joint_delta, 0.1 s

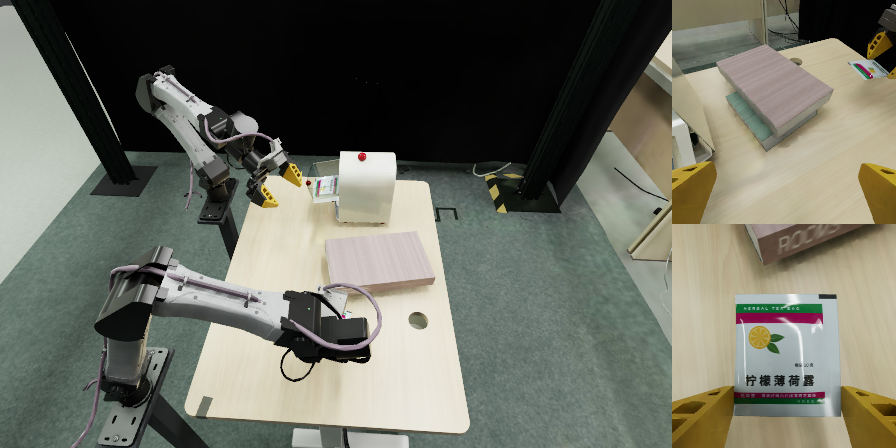R joints 4 114 86 -53 -32 -72, 401 -193 96, 10 54 -84, 98 -20 -1, 68. L joints -32 50 32 -11 -2 -5, 268 147 199, 76 -44 -48, -48 -88 5, 93. Camera 444 -575 836, -5 69 -72, 100 6 0

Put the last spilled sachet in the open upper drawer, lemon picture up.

R530478465470462434497 L459502473522514511501
